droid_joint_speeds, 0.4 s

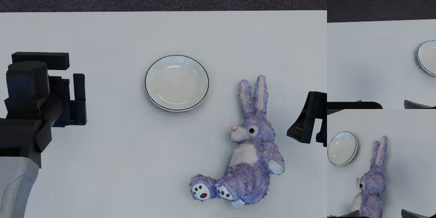R joints -18 78 76 -61 -26 -7, 288 -268 189, 54 30 -79, 3 -94 -33, 74. L joints 0 72 74 -44 -1 1, 332 252 215, 73 1 -69, 0 -100 -2, 74. Camera 2 33 895, 44 1 -90, 1 -100 0

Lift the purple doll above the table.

[-0.20, 0.18, 0.03, -0.32, -0.24, -0.26, 0.00, 0.00, 0.00, 0.00, 0.00, 0.00, 0.00, 0.00]
